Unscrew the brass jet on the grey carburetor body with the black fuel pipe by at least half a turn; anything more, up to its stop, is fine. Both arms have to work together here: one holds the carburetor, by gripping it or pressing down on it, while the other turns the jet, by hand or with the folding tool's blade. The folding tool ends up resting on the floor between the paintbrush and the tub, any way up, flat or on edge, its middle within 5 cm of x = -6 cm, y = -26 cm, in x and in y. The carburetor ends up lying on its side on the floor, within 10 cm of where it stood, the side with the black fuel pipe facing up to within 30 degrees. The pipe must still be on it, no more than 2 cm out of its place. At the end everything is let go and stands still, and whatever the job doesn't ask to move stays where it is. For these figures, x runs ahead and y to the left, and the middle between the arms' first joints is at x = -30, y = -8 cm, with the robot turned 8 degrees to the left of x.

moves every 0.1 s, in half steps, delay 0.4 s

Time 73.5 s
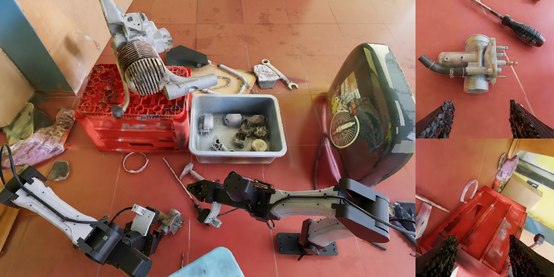C557 R487695327412534533457413475050 L459713295540580546588482455052

hold
hold
hold
hold
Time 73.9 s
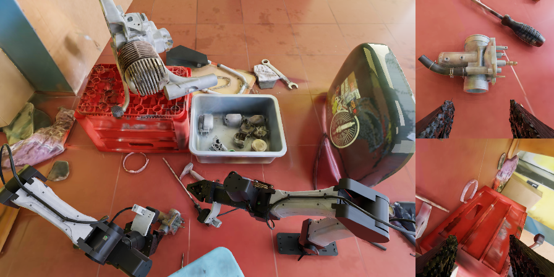C557 R487695327412534533457413475050 L459713295540580546588482455052

hold
hold
hold
hold
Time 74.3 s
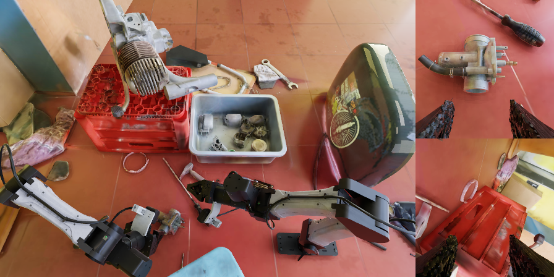C557 R487695327412534533457413475050 L459713295540580546588482455052

done
